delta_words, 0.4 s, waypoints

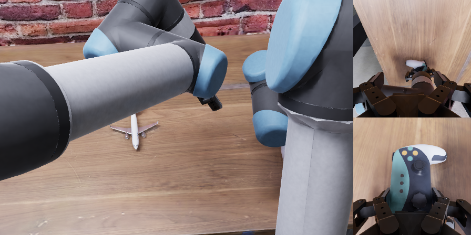R 311 806 737, 49 87 9, 19 -1 -98, 64. L 78 596 678, 50 87 1, -3 0 100, 85. Camera 845, 0 70 71, 100 0 0

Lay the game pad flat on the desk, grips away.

R left 14 up 62 near 5 tipaway 1 ccw 25 close 40 L right 0
